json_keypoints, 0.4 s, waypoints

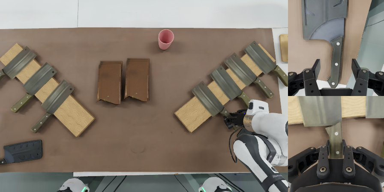R 423 -443 35, 11 8 -99, 54 -84 -1, 31. L 196 762 53, 2 -12 -99, -98 -22 0, 63. Camera 436 -8 860, 12 0 -99, -1 -100 0
{"right": {"points": [409.8, -452.1, 153.9, 408.9, -421.1, 35.2, 436.7, -464.4, 34.8]}, "left": {"points": [193.2, 776.4, 172.3, 155.4, 752.9, 53.3, 236.6, 770.8, 53.1]}}

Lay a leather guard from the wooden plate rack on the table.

{"right": {"points": [410.1, -452.3, 153.9, 417.6, -434.6, 35.1, 428.4, -451.4, 34.9]}, "left": {"points": [220.0, 807.1, 236.0, 189.3, 767.5, 120.2, 256.6, 807.2, 115.2]}}
